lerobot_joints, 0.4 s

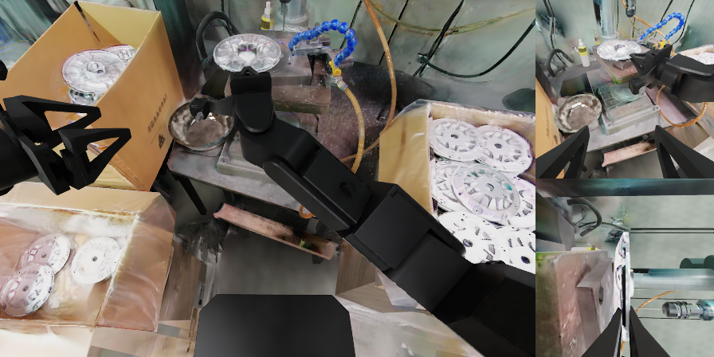R joints -30 0 50 -95 64 24 48, 627 66 374, 99 14 -3, 3 0 100, 6. L joints -12 -44 16 134 60 -11 -50, 438 241 433, 76 -54 -35, -58 -81 -1, 63. Torso joints 33. Base. Camera 218 25 668, 51 0 -86, 1 -100 0
{"right_j1.pos": -29.8, "right_j2.pos": 0.5, "right_j3.pos": 49.5, "right_j4.pos": -95.3, "right_j5.pos": 63.6, "right_j6.pos": 24.5, "right_j7.pos": 48.1, "right_grip.pos": 6, "left_j1.pos": -12.0, "left_j2.pos": -44.1, "left_j3.pos": 16.1, "left_j4.pos": 134.3, "left_j5.pos": 60.0, "left_j6.pos": -11.0, "left_j7.pos": -49.9, "left_grip.pos": 63, "t1.pos": 33.2, "forward.pos": 0.0, "left.pos": 0.0, "turn_left.pos": 0.0}

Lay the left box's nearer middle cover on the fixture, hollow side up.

{"right_j1.pos": -30.1, "right_j2.pos": 0.5, "right_j3.pos": 50.4, "right_j4.pos": -94.2, "right_j5.pos": 62.3, "right_j6.pos": 22.7, "right_j7.pos": 48.6, "right_grip.pos": 0, "left_j1.pos": -11.5, "left_j2.pos": -42.9, "left_j3.pos": 16.5, "left_j4.pos": 134.2, "left_j5.pos": 60.0, "left_j6.pos": -11.6, "left_j7.pos": -50.9, "left_grip.pos": 64, "t1.pos": 33.2, "forward.pos": 0.0, "left.pos": 0.0, "turn_left.pos": 0.0}
